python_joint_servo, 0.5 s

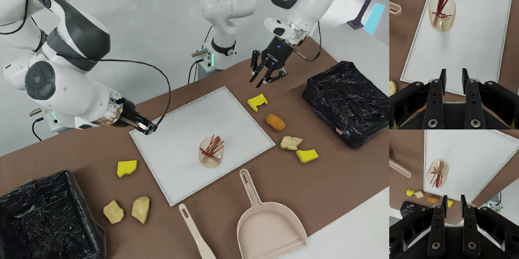R joints 9 -10 4 -113 32 105 73, 484 -159 309, -4 50 -87, -93 -34 -15, 26. L joints -22 -22 9 -131 -29 115 73, 452 240 256, 4 -50 -87, -94 -30 13, 27. Camera 906 -237 961, -46 24 -85, 46 89 0
right.servo_j([0.165, -0.181, 0.063, -1.968, 0.553, 1.839, 1.277])
right.gripper.move(0.026)
left.servo_j([-0.376, -0.383, 0.164, -2.285, -0.506, 2.000, 1.269])
left.gripper.move(0.027)

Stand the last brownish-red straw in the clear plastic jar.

right.servo_j([0.161, -0.183, 0.063, -1.975, 0.553, 1.847, 1.269])
left.gripper.move(0.026)
